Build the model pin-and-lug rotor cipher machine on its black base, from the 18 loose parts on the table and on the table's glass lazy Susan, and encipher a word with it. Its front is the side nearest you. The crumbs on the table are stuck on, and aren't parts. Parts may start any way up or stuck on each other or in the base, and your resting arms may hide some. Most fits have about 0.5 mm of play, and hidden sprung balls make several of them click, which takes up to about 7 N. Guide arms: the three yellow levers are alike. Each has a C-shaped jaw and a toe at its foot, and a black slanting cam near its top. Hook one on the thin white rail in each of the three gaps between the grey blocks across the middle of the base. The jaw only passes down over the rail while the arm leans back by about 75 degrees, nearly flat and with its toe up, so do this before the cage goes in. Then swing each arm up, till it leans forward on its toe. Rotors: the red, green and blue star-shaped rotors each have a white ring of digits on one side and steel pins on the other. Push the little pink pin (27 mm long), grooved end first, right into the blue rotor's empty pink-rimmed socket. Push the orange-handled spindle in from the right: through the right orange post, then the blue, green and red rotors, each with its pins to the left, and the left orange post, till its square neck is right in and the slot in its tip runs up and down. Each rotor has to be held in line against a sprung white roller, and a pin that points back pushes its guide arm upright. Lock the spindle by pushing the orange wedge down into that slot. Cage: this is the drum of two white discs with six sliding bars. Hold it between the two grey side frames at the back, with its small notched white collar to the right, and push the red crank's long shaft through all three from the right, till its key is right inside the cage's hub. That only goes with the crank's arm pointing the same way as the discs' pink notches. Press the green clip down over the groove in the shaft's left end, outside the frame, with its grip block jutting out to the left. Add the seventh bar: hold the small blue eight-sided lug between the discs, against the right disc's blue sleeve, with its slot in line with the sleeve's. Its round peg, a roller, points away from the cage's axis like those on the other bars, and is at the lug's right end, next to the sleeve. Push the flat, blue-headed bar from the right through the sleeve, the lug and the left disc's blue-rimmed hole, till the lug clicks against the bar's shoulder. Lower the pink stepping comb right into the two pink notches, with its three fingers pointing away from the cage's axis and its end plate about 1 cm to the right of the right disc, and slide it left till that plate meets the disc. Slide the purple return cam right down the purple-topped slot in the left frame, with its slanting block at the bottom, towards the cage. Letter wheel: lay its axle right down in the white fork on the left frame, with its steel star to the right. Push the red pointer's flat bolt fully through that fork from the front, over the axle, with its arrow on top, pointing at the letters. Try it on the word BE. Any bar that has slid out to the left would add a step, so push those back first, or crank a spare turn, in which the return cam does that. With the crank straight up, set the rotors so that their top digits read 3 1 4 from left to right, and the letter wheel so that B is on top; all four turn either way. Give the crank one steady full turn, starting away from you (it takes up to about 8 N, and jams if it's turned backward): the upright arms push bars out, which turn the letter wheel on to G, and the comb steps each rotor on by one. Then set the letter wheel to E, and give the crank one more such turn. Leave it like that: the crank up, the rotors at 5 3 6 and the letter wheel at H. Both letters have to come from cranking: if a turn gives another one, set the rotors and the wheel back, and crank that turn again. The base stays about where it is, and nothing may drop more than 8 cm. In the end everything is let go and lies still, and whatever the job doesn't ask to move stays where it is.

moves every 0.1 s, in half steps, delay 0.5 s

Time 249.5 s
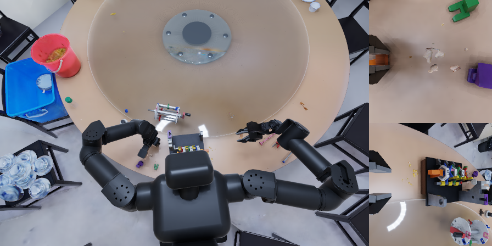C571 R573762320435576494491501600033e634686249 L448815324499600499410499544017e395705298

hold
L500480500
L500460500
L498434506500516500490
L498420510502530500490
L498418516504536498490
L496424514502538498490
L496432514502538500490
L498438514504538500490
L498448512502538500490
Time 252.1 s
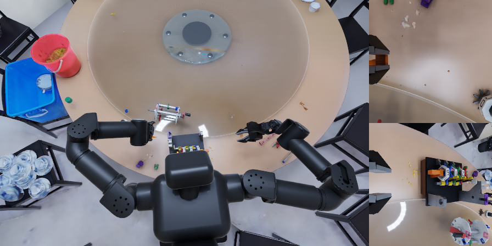C571 R573762320435576494491501600033e634686249 L443791329500600501511499599017e394681300

L494526500500510502490
L498522500500510500490
L498518500500508500490
L496514500
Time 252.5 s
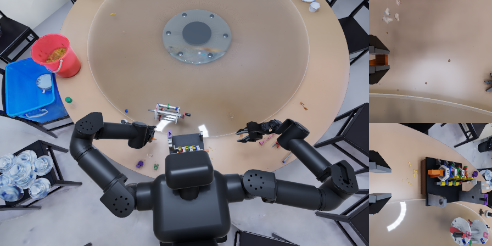C571 R573762320435576494491501600033e634686249 L442801329499600501531499595017e397682302

L498512502500504500490
L498512502500506500490
L498512500500506500490
L498512500
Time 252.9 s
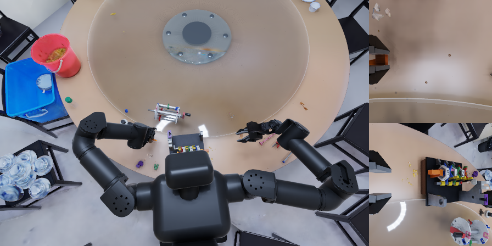C571 R573762320435576494491501600033e634686249 L441805330499600501538499592017e398684303

L500506500
hold
hold
hold
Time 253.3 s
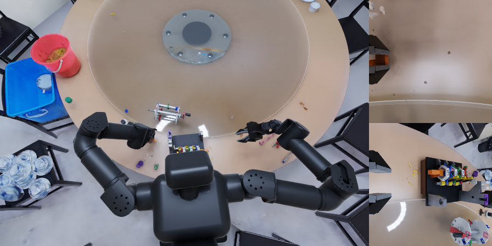C571 R573762320435576494491501600033e634686249 L441808330499600501542499591017e399685304

L500508502
L500516500
L502518500
L502510500
L502508502
L502510504
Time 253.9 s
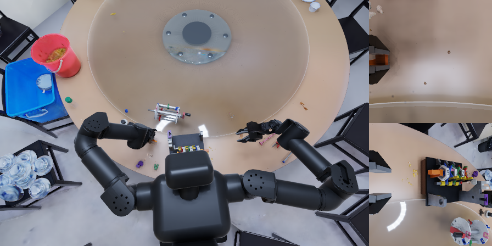C571 R573762320435576494491501600033e634686249 L441809330499600501542499591017e399686304

L502508502
L502508502500502498490
L504510504
L500506502
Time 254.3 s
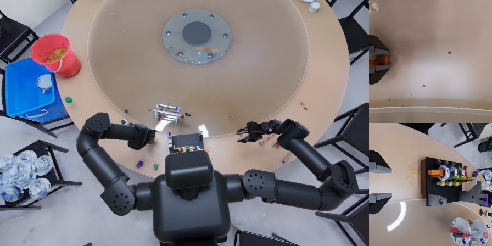C571 R573762320435576494491501600033e634686249 L441812329499600501542500591017e400688305

hold
hold
hold
hold
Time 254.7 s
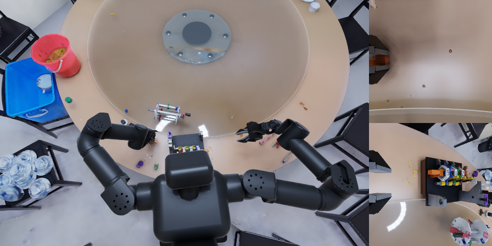C571 R573762320435576494491501600033e634686249 L441814330500600501543499590017e400689305

L500502500500500500527
L500500500500500500527
L500500500500500500522
L500500502500500500506
L500500502
L500498500
hold
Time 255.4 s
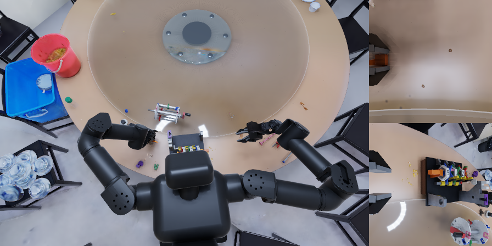C571 R573762320435576494491501600033e634686249 L441815330500600501543499590029e401690305

hold
hold
L500480500
L500460500
L494452484494492500500
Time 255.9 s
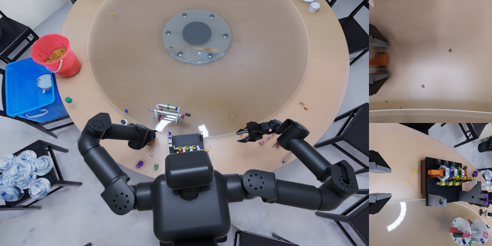C571 R573762320435576494491501600033e634686249 L441815330500600501543499590043e401690305

L487452464486486500500
L486474446482480501500
L484494434478474501500
L493502452484482498500
L495504454484484498500
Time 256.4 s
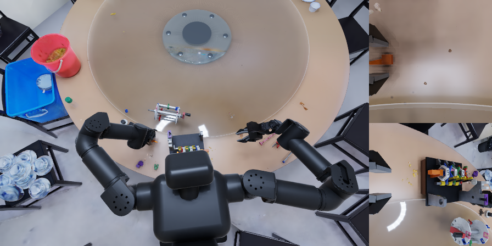C571 R573762320435576494491501600033e634686249 L441810329500600500542500591043e399687304

L494504436478476501500
L495504452484482500500
L501500452484484498500
L500498436476476499500
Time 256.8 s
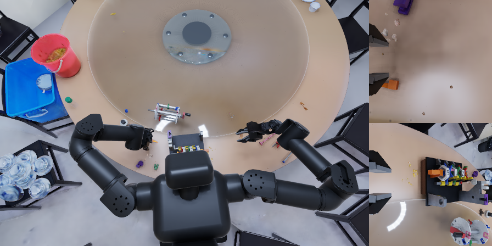C571 R573762320435576494491501600033e634686249 L438805318500599486528513595043e395684301

L499500452484484500500
L503500456484484500500e496504496
L506496438476476499500
L499498458486484500500
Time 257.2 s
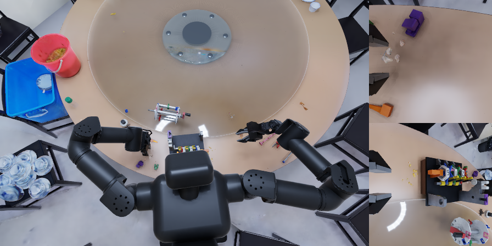C571 R573762320435576494491501600033e634686249 L437806308503597474515525596043e393686298

L503496456484482502500
L510490438476474501500
L514490432474472499500
L516488433472472501500
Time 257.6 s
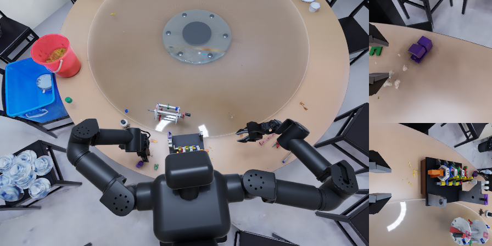C571 R573762320435576494491501600033e634686249 L437805296508592461502539592043e391688296

L518484439472472501500
L520482443474472501500
L522480445474470501500
L524478449474470501500
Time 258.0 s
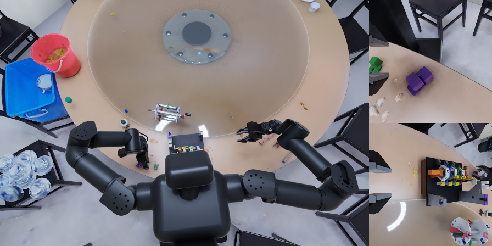C571 R573762320435576494491501600033e634686249 L439803285515585449487553584043e389690294

L527478455474472501500
L529476457474472501500
L531476461474472501500
L531474465474472501500
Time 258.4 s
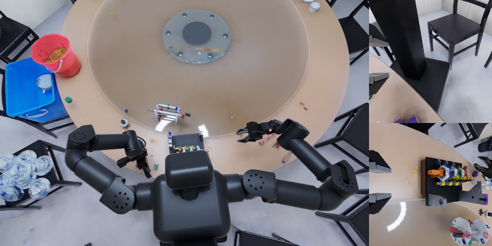C571 R573762320435576494491501600033e634686249 L443799272527573437470569566043e386693291

L531474471474470501500
L533472473474470501500
L533472479474472501500
L534472483472472501500
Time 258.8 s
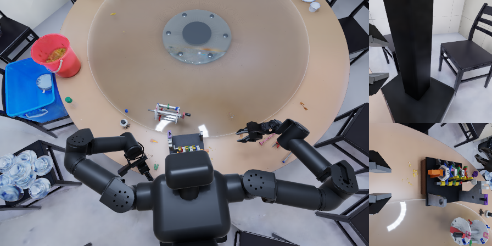C571 R573762320435576494491501600033e634686249 L449793262541560431458580544043e384696288

L532474487472470501500
L532476487474470501500
L532476495474470501500
L532476501474472501500
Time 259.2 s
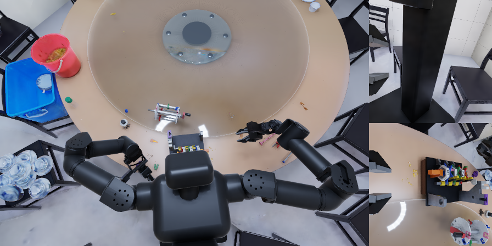C571 R573762320435576494491501600033e634686249 L457787256556546431452586518043e383698285

L530478507474472501500
L530478507474470501500
L526482513474470503500
L525484519474470501500
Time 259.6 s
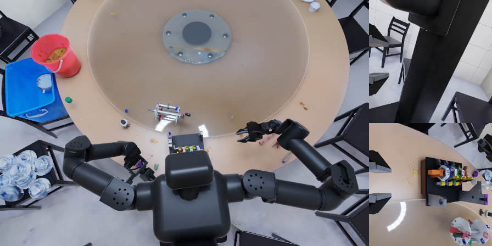C571 R573762320435576494491501600033e634686249 L465780255571532437451587489043e381700282

L525486525474470501500
L523486525474470501500
L519490529474470503500
L515494534474468503500
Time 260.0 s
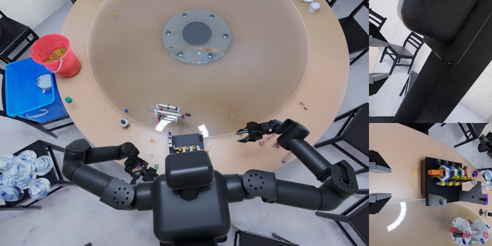C571 R573762320435576494491501600033e634686249 L472774257583521449456582463043e380701279

L513498536476470501500
L511498538476470501500
L507502542476468501500
L503506542476468501500
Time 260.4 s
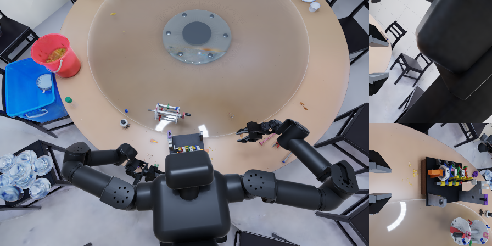C571 R573762320435576494491501600033e634686249 L478770263593513466468572439043e380702277

L499510544476468503500
L495512548476468503500
L493514548476470501500
L489516548476468501500e495510480
